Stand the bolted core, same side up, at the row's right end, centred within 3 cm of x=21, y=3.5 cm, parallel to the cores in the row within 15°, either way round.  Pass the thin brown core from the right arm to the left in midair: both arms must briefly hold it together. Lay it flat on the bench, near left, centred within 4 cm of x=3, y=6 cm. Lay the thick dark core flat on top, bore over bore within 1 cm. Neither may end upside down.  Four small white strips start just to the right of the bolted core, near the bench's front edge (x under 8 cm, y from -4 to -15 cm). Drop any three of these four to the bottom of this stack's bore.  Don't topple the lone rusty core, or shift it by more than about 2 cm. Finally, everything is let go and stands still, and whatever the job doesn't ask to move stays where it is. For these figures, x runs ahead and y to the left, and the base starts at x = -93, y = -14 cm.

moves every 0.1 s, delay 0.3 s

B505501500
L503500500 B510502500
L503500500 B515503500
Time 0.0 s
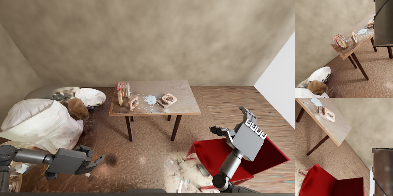C543 R612658353487574566401494487162e613626252 L403682329472535589596504529168e389630246 E500545

L502500500 B519504500
L502500500 B521504500
L502500500 B521505500
B521505500
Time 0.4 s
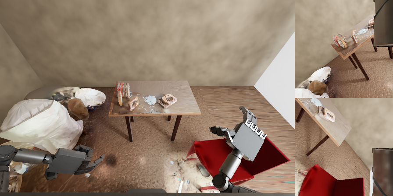C545 R612656351487574566401494486162e612625250 L402681327472535589596504529168e389629244 E500545

B521505500
B521505500
B521505500
B521505500
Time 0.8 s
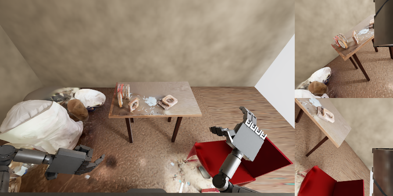C544 R614655353486574566401494486162e616624252 L405680328471535589596504529168e392628245 E500545

B521506500
B521506500
B521506500
B521505500
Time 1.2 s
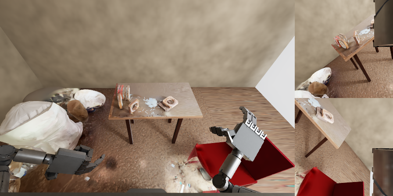C544 R611656351487574566401494487162e611624250 L402680329473535590596504528168e388629246 E500545

B521505500
B520505500
B520505500
B520505500
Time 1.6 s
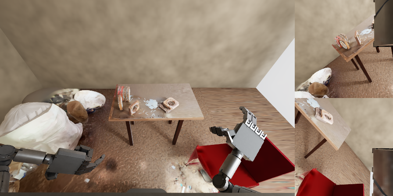C544 R609657353486574566401494486162e610625252 L399681328472535589596504529168e387629245 E500545

B521505500
B521505500
B521506500
B521506500
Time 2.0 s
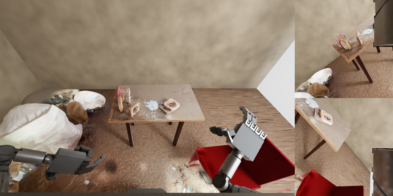C544 R610658351487574566401494487162e610627250 L400683328473535589596504528168e387631245 E500545

B521506500
B521505500
B521505500
B521505500
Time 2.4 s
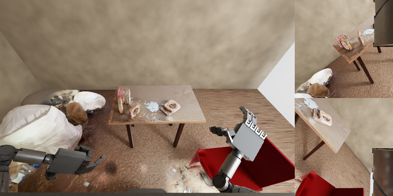C544 R609657354487574566401494487162e610625253 L400681330472535589596504528168e386629248 E500545

B521505500
B521505500
B521505500
B521506500
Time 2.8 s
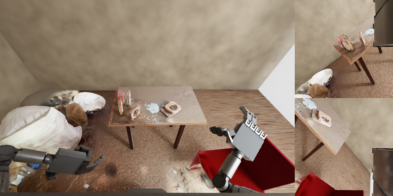C545 R612655351487574566401494487162e612623250 L402679327472535589596504528168e389627244 E500545

B521506500
B521506500
B521505500
B521505500
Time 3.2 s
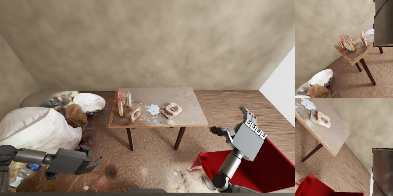C545 R610658350487574566401494486162e610627248 L400683325472535589596504529168e387631242 E500545

B521505500
B521505500
B521505500
B521505500
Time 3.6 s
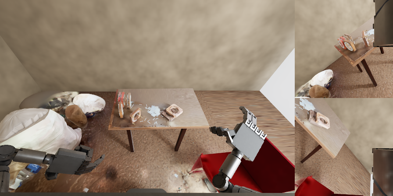C544 R609655353487574566401494487162e609623252 L400679330472535589596504528168e386627247 E500545

B521505500
B521506500
B521506500
B521506500
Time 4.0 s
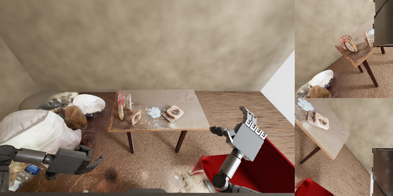C544 R610655351488574566401494488162e609624249 L400680330473535590596504527168e386628247 E500545

B521505500
B521505500
B520505500
B520505500
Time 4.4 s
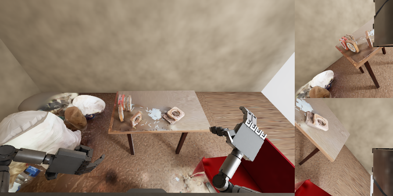C544 R608656349487574566401494487162e608624248 L399680327473535590596504528168e385628244 E500545

B520505500
B521505500
B521505500
B521506500
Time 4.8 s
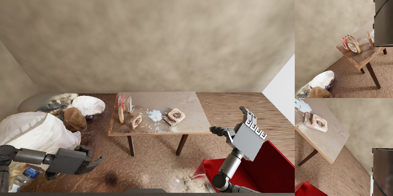C544 R608653350487574566401494487162e607622249 L398678327472535589596504528168e384626245 E500545

B521506500
B521506500
B521505500
B521505500
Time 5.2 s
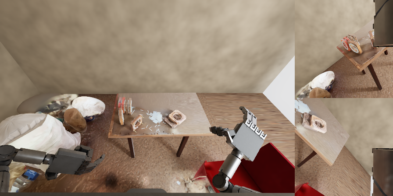C544 R612654352487574566401494486162e613623251 L402679327472535589596504529168e389627245 E500545

B521505500
B521505500
B521505500
B521505500
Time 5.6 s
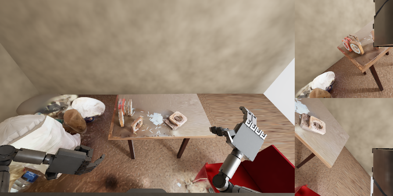C544 R612654351487574566401494487162e612622250 L403678328473535589596504528168e389626246 E500545

B521506500
B521506500
B521506500
B521505500
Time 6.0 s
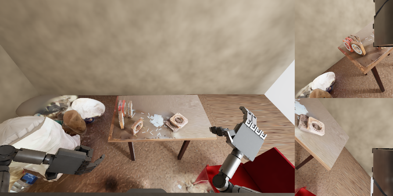C544 R610655350487574566401494487162e610624249 L400680327473535589596504528168e386628245 E500545

B521505500
B521505500
B521505500
B521505500
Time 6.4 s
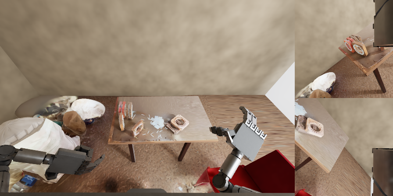C544 R611654349489574566401494489162e608623247 L401679331475535590597504526168e385627248 E500545

B521505500
B521506500
B521506500
B520506500
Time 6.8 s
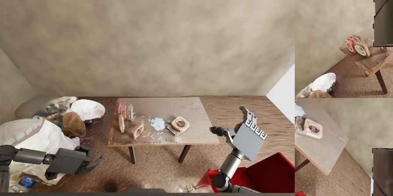C544 R611655352487574566401494488162e610624251 L401680330473535590596504528168e387628247 E500545

B520505500
B520505500
B521505500
B521505500
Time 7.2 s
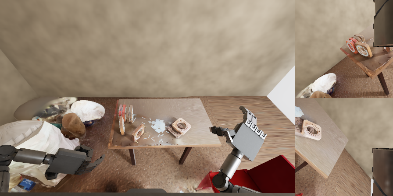C544 R610651347488574566401494488162e609619246 L400675327474535590596504527168e385623244 E500545

B521505500
B521505500
B521505500
B521506500
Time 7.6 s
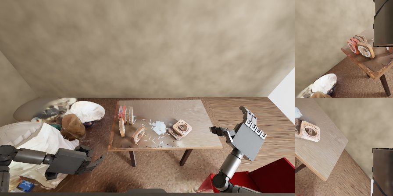C544 R614658347487574566401494487162e614626246 L405682324473535589596504528168e391630242 E500545

B521506500
B521506500
B521505500
B521505500
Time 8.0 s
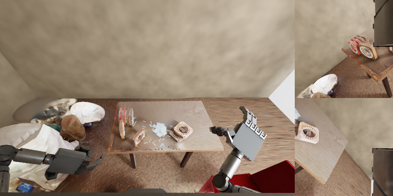C544 R610655349487574566401494487162e610623247 L401679326473535590596504528168e387627243 E500545

B521505500
B521505500
B521505500
B521505500
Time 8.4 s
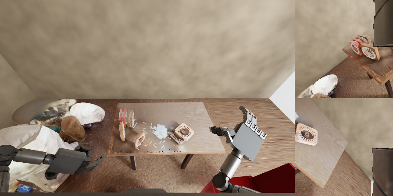C544 R610652351487574566401494487162e610621250 L400677328472535589596504528168e387625245 E500545

B521505500
B521506500
B521506500
B521506500
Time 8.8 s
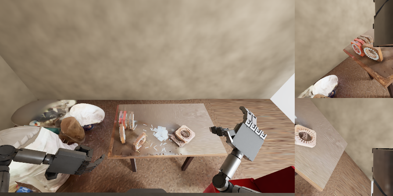C544 R611655352487574566401494486162e612623251 L402679327472535589596504529168e389627245 E500545

B521505500
B521505500
B521505500
B521505500
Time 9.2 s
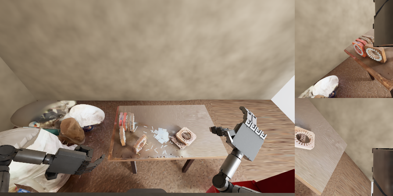C544 R614651353487574566401494487162e615619251 L405675328472535589596504529168e392624246 E500545

B521505500
B521505500
B520506500
B520506500
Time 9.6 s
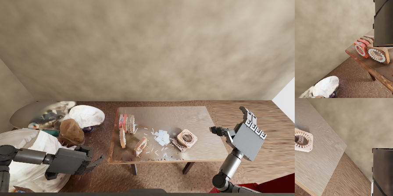C544 R609655352488574566401494488162e609624250 L400680330473535590596504527168e385628248 E500545

B520506500
B521505500
B521505500
B521505500
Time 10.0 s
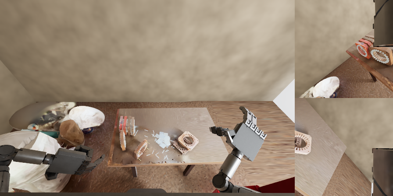C544 R611654352487574566401494487162e612623251 L402679328472535589596504529168e389627245 E500545

B521505500
B521505500
B521505500
B521505500
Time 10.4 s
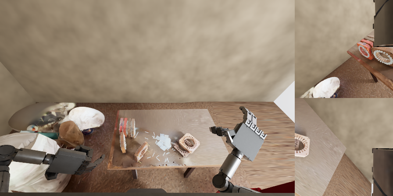C544 R611655348487574566401494487162e610624247 L401680325472535589596504528168e387628242 E500545

B521506500
B521506500
B521506500
B521505500
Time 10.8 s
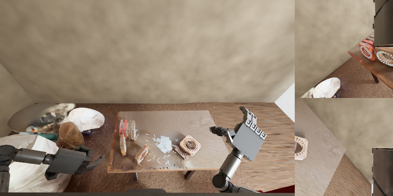C544 R608658355488574566401494488162e607626254 L398682333473535590596504527168e384630251 E500545

B521505500
B521505500
B521505500
B521505500
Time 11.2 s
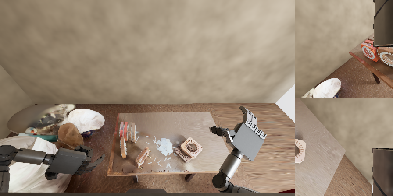C544 R616651351487574566401494487162e616620249 L406676328473535589596504528168e392624245 E500545

B521505500
B521505500
B521506500
B521506500
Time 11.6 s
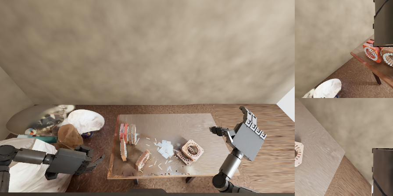C544 R610655352487574566401494487162e610624251 L400680328472535589596504528168e387628246 E500545

B521506500
B521505500
B521505500
B520505500
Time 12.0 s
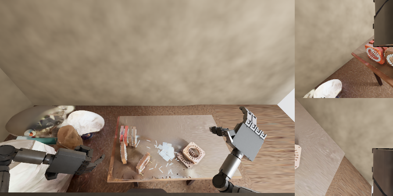C544 R611654352487574566401494487162e611622251 L402678329472535589596504528168e388626246 E500545

B520505500
B520505500
B521505500
B521506500
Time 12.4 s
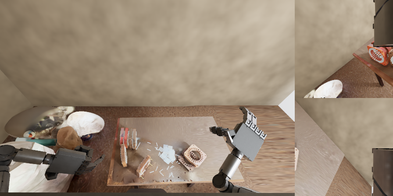C545 R612655350487574566401494488162e611624249 L402680328473535590596504528168e388628245 E500545

B516505500
B511504500
B507502500
hold
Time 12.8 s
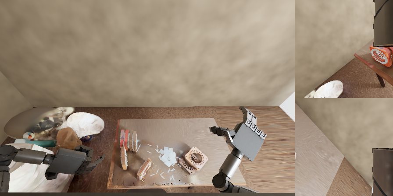C544 R613656351487574566401494486162e614625250 L404681326472535589596504529168e391629243 E500545

hold
hold
hold
B498499500
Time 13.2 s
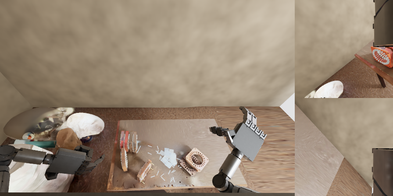C545 R609661349488574566401494488162e609629247 L399685328473535590596504527168e385633245 E500545

B494496500
B491494500
B487492500
B485490500
B484489500
B488491500
B491494500
B495496500
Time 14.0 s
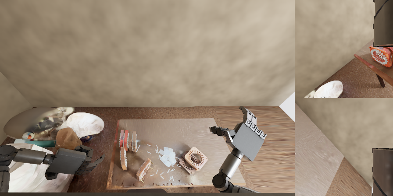C544 R614656350487574566401494486162e615625249 L404681325472535589596504529168e391629243 E500545

hold
hold
hold
hold
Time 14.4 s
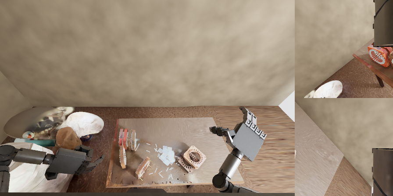C544 R609656349487574566401494487162e609624248 L400680326473535589596504528168e386628243 E500545

L503499501500500499500e501500500
L514498505501499495500e503500501
L528496511502497490500e506500501
L540493515501495485500e510500502
L549491517501494481500e512500503
L556489518499492478500e514499503
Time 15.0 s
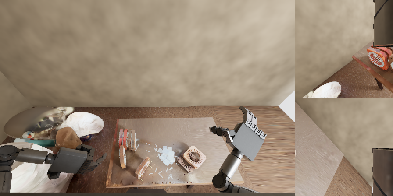C544 R609656349487574566401494487162e609624248 L404680328473536589596499529168e387628244 E500545

L561489516496490476500e516499504
L562489515493489474500e517498504
L561493512489488473500e518497505
L559498508486487475500e518497505
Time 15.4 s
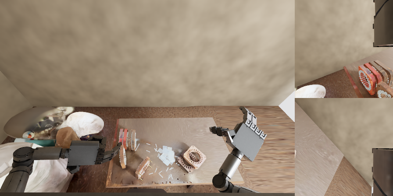C544 R609656349487574566401494487162e609624248 L425676335474544586587472540168e392628245 E500545

L557504502481488477500e518496504
L555512496478489478500e517496505
L551519490476489481500e517495504
L547525483474490485500e516495503
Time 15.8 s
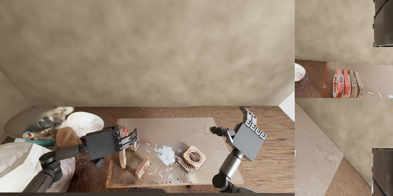C544 R609656349487574566401494487162e609624248 L450674340480567571562452562168e400627246 E500545

L543528477474492489500e514495503
L537530472475494492500e512495503
L531530471476495495500e511496503
L524528472479496497500e509496502
